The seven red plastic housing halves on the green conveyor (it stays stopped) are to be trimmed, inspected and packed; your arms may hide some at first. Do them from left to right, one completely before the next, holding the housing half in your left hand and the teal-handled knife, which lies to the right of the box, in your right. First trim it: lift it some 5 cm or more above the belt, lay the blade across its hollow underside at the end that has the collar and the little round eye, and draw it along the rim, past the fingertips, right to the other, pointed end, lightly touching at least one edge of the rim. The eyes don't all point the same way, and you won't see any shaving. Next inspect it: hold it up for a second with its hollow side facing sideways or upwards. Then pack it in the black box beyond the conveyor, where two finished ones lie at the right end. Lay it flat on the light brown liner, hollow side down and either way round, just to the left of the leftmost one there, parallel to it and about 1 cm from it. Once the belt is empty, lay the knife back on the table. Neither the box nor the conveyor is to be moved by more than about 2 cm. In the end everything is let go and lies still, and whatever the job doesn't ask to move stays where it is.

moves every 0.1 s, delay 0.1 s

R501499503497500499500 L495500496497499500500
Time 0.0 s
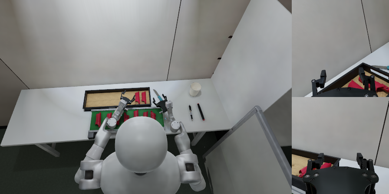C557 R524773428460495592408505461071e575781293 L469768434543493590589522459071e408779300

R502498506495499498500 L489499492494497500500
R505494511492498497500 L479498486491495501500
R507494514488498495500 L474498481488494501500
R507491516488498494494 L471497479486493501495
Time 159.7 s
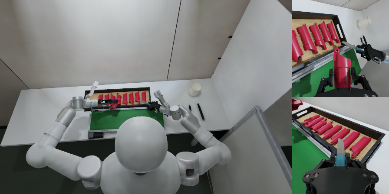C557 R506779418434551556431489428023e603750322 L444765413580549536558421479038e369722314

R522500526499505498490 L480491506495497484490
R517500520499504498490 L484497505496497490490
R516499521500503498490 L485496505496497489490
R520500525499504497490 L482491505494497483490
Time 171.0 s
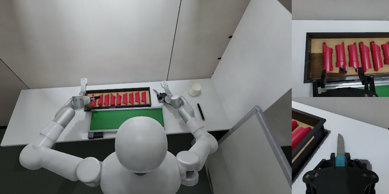C557 R529802452461562568413499450023e589753336 L402771425505578562599487508069e368713311

R500513497
R500509497499499500514
R500507497499499500514
R500505498499500499511
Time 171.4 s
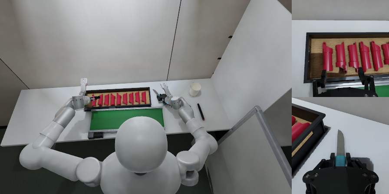C557 R529805451460563567413499450032e588753335 L402771425505578562599487508069e368713311

R500503499
R499503499
R499502499
hold
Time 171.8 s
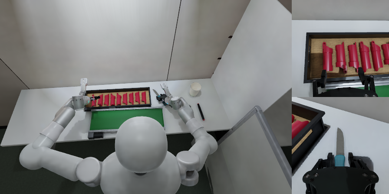C557 R529805451461563567413499450035e588753335 L402771425505578562599487508069e368713311

R500492499
R500483499
R502465498501500501507
R504453496501500501507
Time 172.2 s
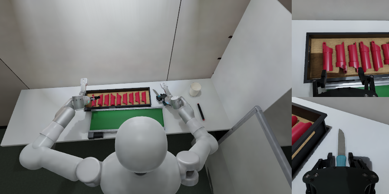C557 R529800450461564566414499450037e590752335 L402771425505578562599487508069e368713311

R507450492501500500514
R508451489501500500511
R507462490501500500511e510495492
R506472492502500500507e507498493
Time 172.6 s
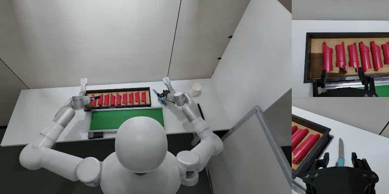C557 R532781446461564566414499450052e595748333 L402771425505578562599487508069e368713311

R503488495
R502496498
hold
hold
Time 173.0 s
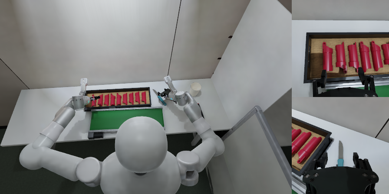C557 R533778445460563567414499449055e597748332 L402771425505578562599487508069e368713311

hold
hold
hold
hold
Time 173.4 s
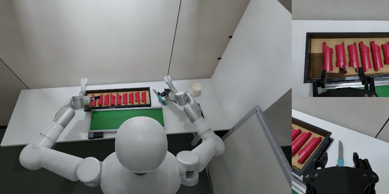C557 R533778445461563567414499450055e597748332 L402771425505578562599487508069e368713311

hold
hold
hold
hold
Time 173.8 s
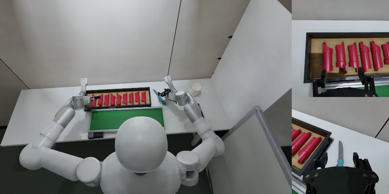C557 R533778445461563567414499450055e597748332 L402771425505578562599487508069e368713311

hold
hold
hold
hold
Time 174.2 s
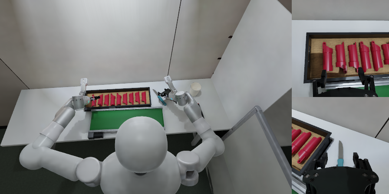C557 R533778445461563567414499450055e597748332 L402771425505578562599487508069e368713311

done
